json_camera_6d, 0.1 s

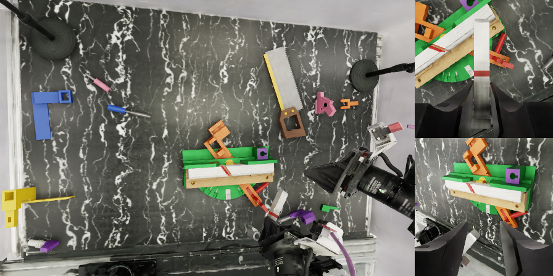R 248 73 541, -64 -43 64, 72 -4 69, 41. L 154 200 554, 17 -61 78, 82 52 23, 18. Camera 723, 18 6 -98
{"right": {"position": [0.248, 0.073, 0.541], "rotation": [0.274, -0.903, -0.332, 0.721, -0.035, 0.692], "gripper": 0.041}, "left": {"position": [0.154, 0.200, 0.554], "rotation": [0.542, -0.600, -0.588, 0.823, 0.519, 0.230], "gripper": 0.018}}

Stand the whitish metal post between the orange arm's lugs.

{"right": {"position": [0.221, 0.097, 0.559], "rotation": [0.247, -0.962, -0.118, 0.650, 0.075, 0.756], "gripper": 0.040}, "left": {"position": [0.122, 0.205, 0.523], "rotation": [0.647, -0.500, -0.575, 0.741, 0.589, 0.323], "gripper": 0.000}}
